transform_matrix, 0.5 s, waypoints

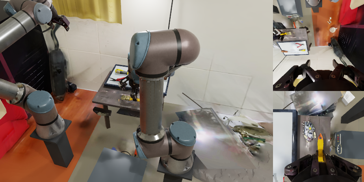R 330 -39 43, 0 1 -100, -100 -4 0, 18. L 371 408 422, 46 -1 -89, 0 100 -1, 87. Camera -593 -321 938, 73 21 -65, 28 -96 0
right matrix: 0.044 -0.999 -0.005 0.330 -0.999 -0.044 0.006 -0.039 -0.006 0.005 -1.000 0.043; gripper: 0.018
left matrix: -0.886 0.004 0.463 0.371 0.000 1.000 -0.008 0.408 -0.463 -0.007 -0.886 0.422; gripper: 0.087

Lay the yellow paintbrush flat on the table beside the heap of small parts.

right matrix: 0.007 -1.000 -0.005 0.313 -1.000 -0.007 0.006 -0.040 -0.006 0.005 -1.000 0.037; gripper: 0.000
left gripper: 0.088
